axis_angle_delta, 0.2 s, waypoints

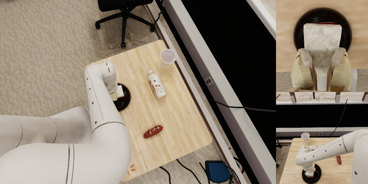R 382 89 109, 0 0 -100, -7 -100 0, 63. Camera 443 -161 911, 10 24 -97, 93 -38 0

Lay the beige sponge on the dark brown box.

position: 0.0 0.0 0.0; rotation: -0.67 0.16 -0.72 0.1; gripper: 9.6
